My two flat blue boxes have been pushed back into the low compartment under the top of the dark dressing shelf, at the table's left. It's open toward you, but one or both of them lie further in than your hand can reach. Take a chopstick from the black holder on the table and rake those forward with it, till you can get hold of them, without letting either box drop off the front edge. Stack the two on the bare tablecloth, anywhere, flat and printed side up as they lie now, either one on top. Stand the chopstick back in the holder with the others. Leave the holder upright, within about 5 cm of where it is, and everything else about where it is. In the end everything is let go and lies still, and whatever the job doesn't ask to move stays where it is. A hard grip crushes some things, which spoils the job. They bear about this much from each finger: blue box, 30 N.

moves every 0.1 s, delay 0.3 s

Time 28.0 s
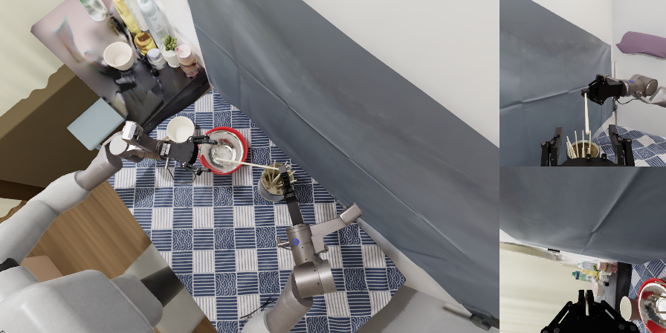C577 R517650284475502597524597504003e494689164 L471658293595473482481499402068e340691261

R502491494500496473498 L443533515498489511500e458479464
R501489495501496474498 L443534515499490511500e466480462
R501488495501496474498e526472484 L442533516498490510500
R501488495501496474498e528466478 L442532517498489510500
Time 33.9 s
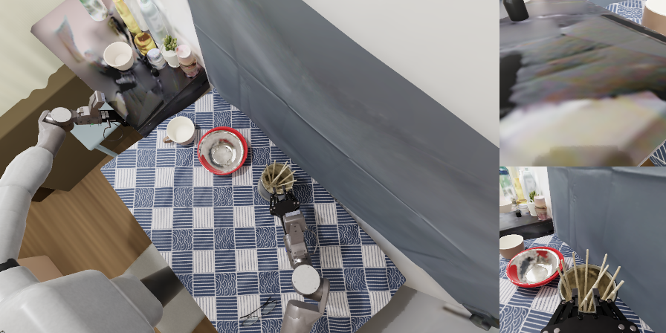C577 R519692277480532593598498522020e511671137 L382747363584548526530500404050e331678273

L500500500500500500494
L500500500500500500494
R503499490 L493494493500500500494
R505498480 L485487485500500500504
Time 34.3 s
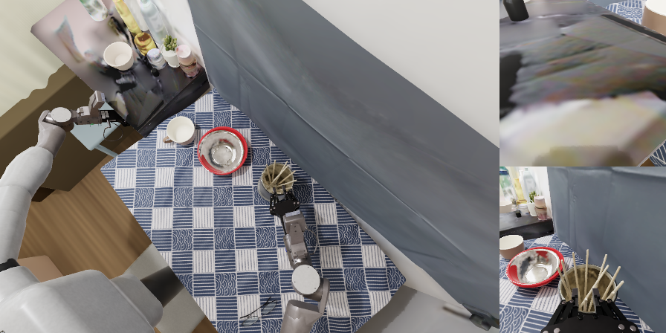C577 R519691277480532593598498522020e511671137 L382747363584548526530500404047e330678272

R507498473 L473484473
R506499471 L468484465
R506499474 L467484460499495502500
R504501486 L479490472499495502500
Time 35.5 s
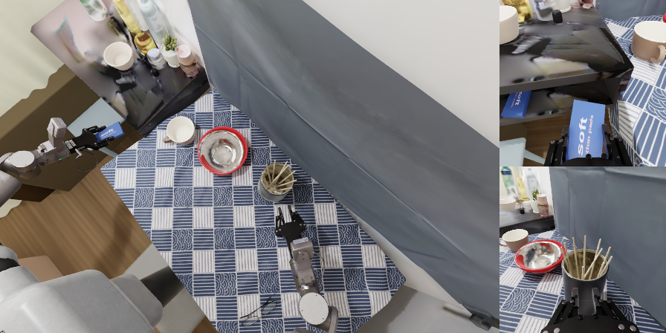C577 R523690261480532593598498521020e511665123 L362728333564549559568501426047e299660225

L552506455
L541505466
L533503474
L517501487
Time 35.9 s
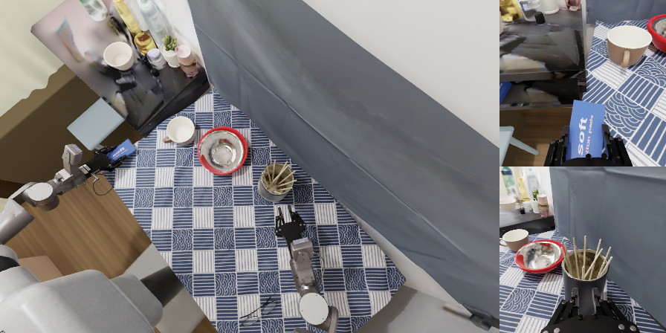C577 R523690261480532593598498521020e511665123 L378728314558549566574502433047e301659208

L507500495
hold
hold
L502506499
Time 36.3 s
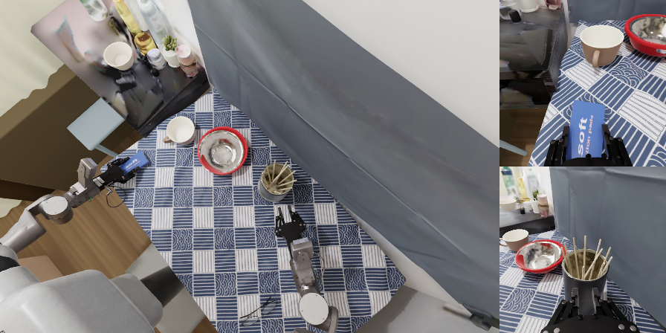C577 R523690261480532593598498521020e511665123 L388729305559549565574501433047e303662205

L504511497
L504514497
L504514497
L502508498
L501503499
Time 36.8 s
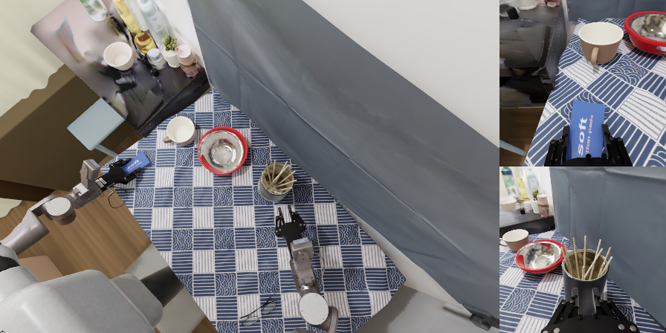C577 R523690261480532593598498521020e511665123 L389732305559549565574501433047e304663206

hold
hold
L499501500499500500523
L499500500499500500523
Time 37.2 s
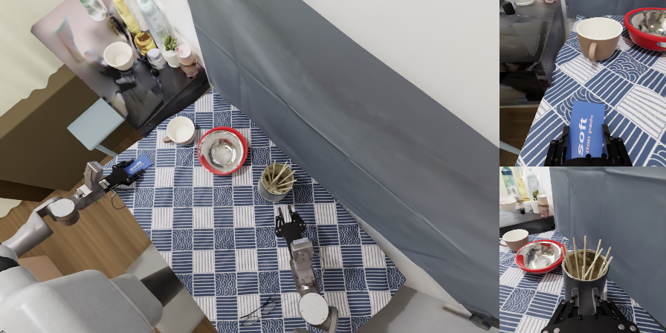C577 R523690261480532593598498521020e511665123 L390734304559548565574501433047e304665206

L500500500500500500516
L500499500
L495486498
L491473498500501499500
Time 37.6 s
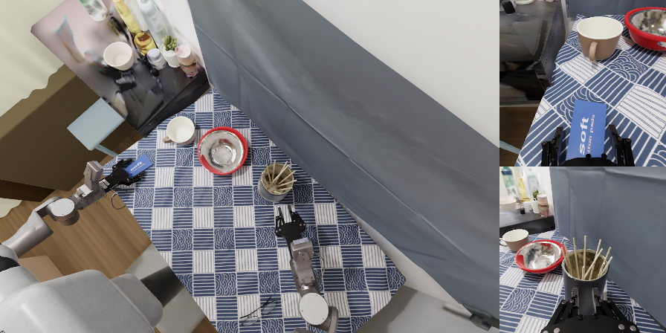C577 R523690261480532593598498521020e511665123 L390734304559549565574500433068e304664206

L478469514503506497500
L467472531505509496500
L456477543506508497500
L455479546506507497500
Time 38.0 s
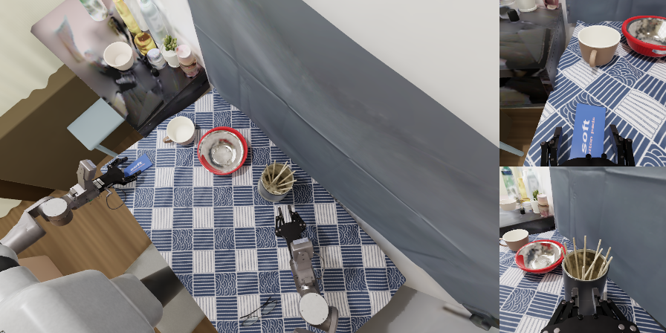C577 R523690261480532593598498521020e511665123 L388727304562547563572498431069e303660205

L454490549504504499500e497510525
L455499552e500516530
L457508553501497501500
L459514552500496502500
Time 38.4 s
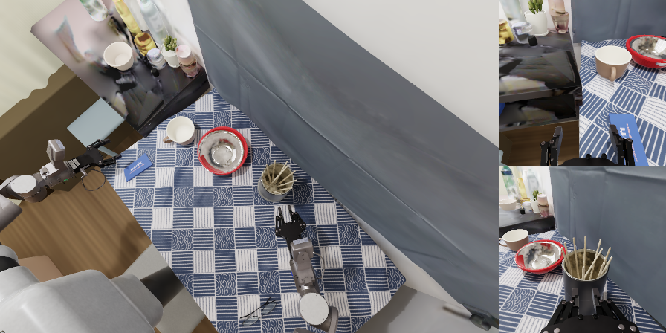C577 R523690261480532593598498521020e511665123 L373718320572539558563498423069e299657212

L462519549498495503500
L463523548497493504500
L464524547497493504500
L464524547497493503500e512515539
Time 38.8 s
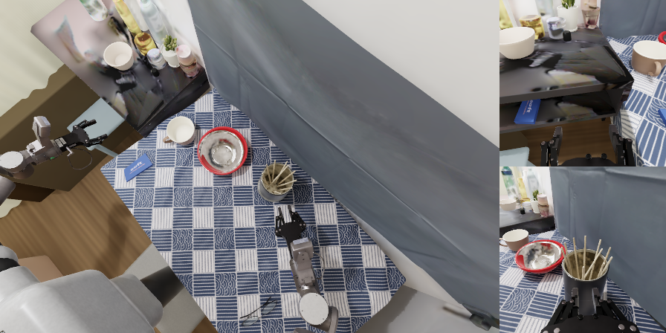C577 R523690261480532593598498521020e511665123 L355723340569540560566499425069e300662226

L470524545497494503500e516516540
L476524544498494502500
L494521533499497501500
L508518523
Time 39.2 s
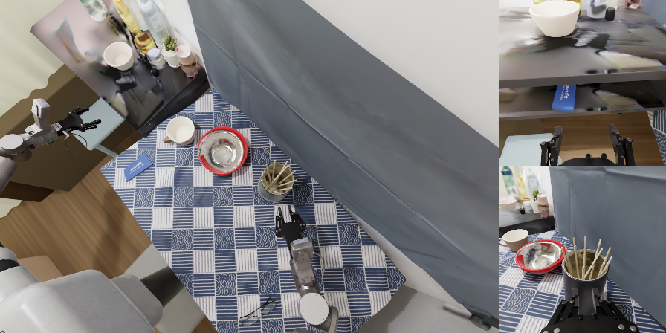C577 R523690261480532593598498521020e511665123 L341733358561547564573500431069e303667241

L510509512
L504501506
L500498502
hold
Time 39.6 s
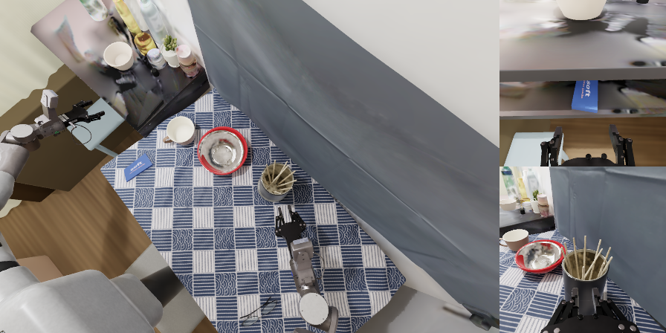C577 R523690261480532593598498521020e511665123 L339742370558549566575499434069e310672253

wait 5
L509502510
L518503520
L524503527
L525503529
